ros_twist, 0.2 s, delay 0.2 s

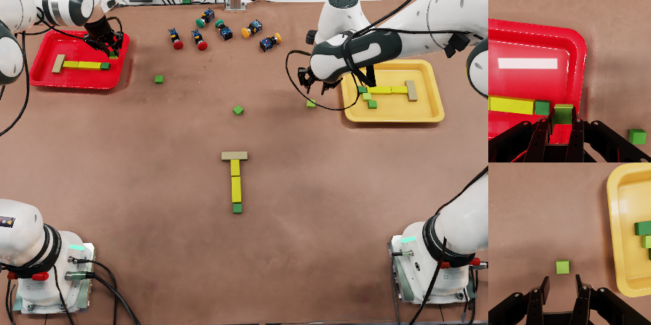R 495 -254 84, -1 0 -100, -16 -99 0, 44. L 691 448 67, 2 -2 -100, 2 -100 2, 27. Camera -179 -14 1016, 41 0 -91, -2 -100 -1

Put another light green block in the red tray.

right_twist: {linear: {x: 0.000, y: 0.000, z: 0.000}, angular: {x: 0.00, y: 0.00, z: 0.00}}
right_gripper: {position: 0.044}
left_twist: {linear: {x: 0.030, y: 0.053, z: -0.022}, angular: {x: 0.00, y: 0.01, z: -0.03}}
left_gripper: {position: 0.000}
